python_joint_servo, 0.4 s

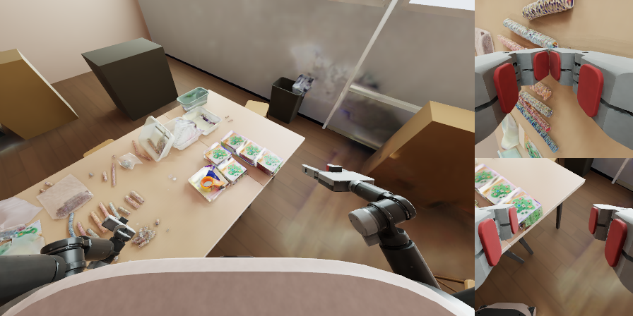R joints -104 90 -118 127 -26 -70 -158, 535 -398 326, 74 1 -67, 0 -100 -1, 105. L joints -99 -86 154 5 52 34 -88, 363 704 12, 33 62 -71, -35 -62 -71, 12. Torso joints 302. Base. Camera 80 -1 994, 61 0 -79, 0 -100 0
right.servo_j([-1.819, 1.578, -2.067, 2.209, -0.453, -1.215, -2.752])
right.gripper.move(0.105)
left.servo_j([-1.725, -1.507, 2.691, 0.087, 0.909, 0.601, -1.531])
left.gripper.move(0.012)
torso.move(0.302)
base.move(0.000, 0.000, 0.000)

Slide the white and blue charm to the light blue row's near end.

right.servo_j([-1.819, 1.578, -2.067, 2.206, -0.453, -1.204, -2.752])
left.servo_j([-1.745, -1.520, 2.423, 0.053, 1.127, 0.634, -1.459])
torso.move(0.303)
